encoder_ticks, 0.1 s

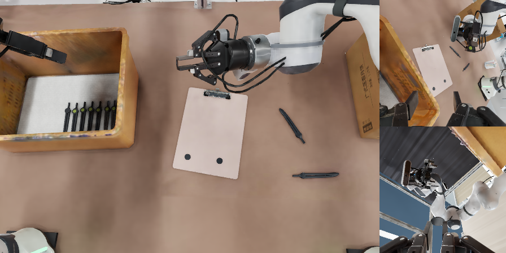R joints 6 45 28 -95 92 94 -5, 471 37 338, -36 88 30, -71 -6 -70, 20. L joints -8 -16 3 -133 -54 111 43, 453 308 383, 0 -77 -63, -42 -57 70, 57. Camera 134 -24 853, 33 7 -94, 4 -100 -6
2119,2557,2367,966,3097,3123,1989,20,1952,1865,2079,530,1438,3316,2541,57

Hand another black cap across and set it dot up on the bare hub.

2125,2645,2384,1068,3108,3068,1971,0,1884,1983,2073,541,1177,3349,2794,56
